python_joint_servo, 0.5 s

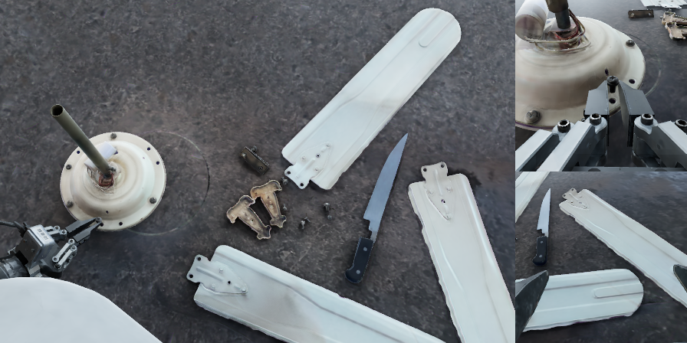R joints -114 72 27 122 12 -14 2, 289 -200 208, 79 15 -60, 16 -99 -3, 101. L joints 110 -59 -28 -69 -33 -44 17, 190 401 77, 91 -16 -39, -17 -99 0, 10. Camera 111 -15 1172, 28 21 -94, 60 -80 0
right.servo_j([-1.996, 1.252, 0.469, 2.127, 0.213, -0.244, 0.040])
right.gripper.move(0.101)
left.servo_j([1.911, -1.024, -0.494, -1.212, -0.578, -0.765, 0.300])
left.gripper.move(0.010)

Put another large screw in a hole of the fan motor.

left.servo_j([1.883, -1.069, -0.533, -1.165, -0.550, -0.765, 0.354])
left.gripper.move(0.000)
